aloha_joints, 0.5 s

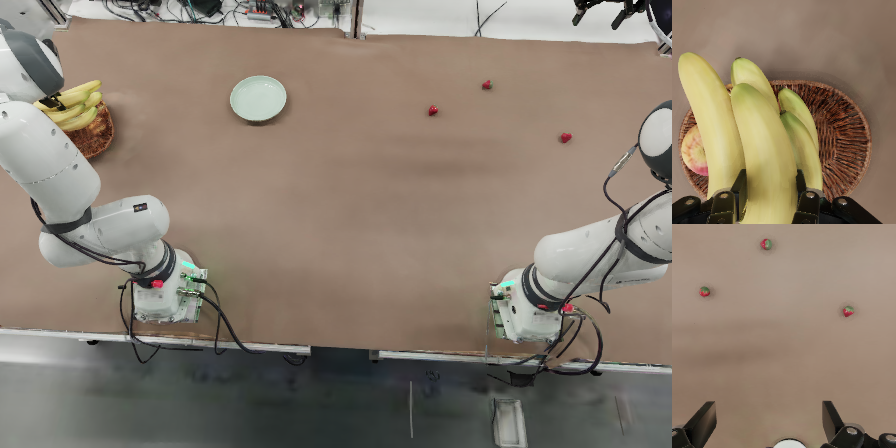R joints 1 0 -4 -87 2 81 0, 524 -537 478, -12 3 -99, -4 -100 -2, 84. L joints 24 19 16 -111 -9 132 107, 478 920 155, 3 0 -100, -89 -46 -3, 38. Camera -263 25 1120, 37 1 -93, 6 -100 1
[0.415, 0.330, 0.275, -1.942, -0.156, 2.303, 1.875, 0.45, 0.014, -0.007, -0.068, -1.514, 0.037, 1.409, -0.004, 0.99]

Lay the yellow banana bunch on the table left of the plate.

[0.351, 0.277, 0.270, -1.954, -0.144, 2.247, 1.680, 0.00, 0.014, -0.007, -0.068, -1.514, 0.037, 1.409, -0.004, 1.00]
